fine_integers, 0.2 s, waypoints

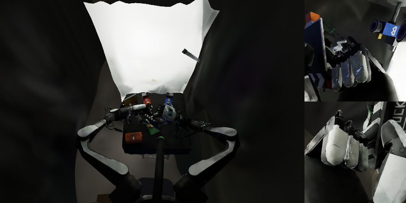R 357 24 240, -32 86 -40, -26 -48 -83, 5, tips 34 84 62, 34 55 67, 21 72 4, 37 72 -9, 51 70 -22. L 371 55 179, -74 -68 -1, 67 -73 11, 16, tips 28 -93 80, 26 -51 81, 14 -73 20, 29 -74 7, 44 -78 -6. Camera -118 18 1182, 54 2 -84, 1 -100 -1
35715,2444,23980,-20139,714,5084,499,3434,8429,6173,3432,5547,6706,2054,7152,429,3723,7166,-916,5148,7028,-2243,37076,5520,17866,18061,5892,-17043,1625,2762,-9336,7992,2599,-5078,8136,1385,-7298,2036,2929,-7364,747,4412,-7778,-562

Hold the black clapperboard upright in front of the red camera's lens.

35772,2437,23861,-20150,728,5120,0,3436,8444,6175,3433,5539,6709,2047,7151,418,3723,7166,-916,5146,7027,-2247,37115,5318,17796,17928,5727,-17207,2200,2764,-9285,7978,2584,-5214,8086,1384,-7298,2035,2929,-7364,746,4412,-7778,-562
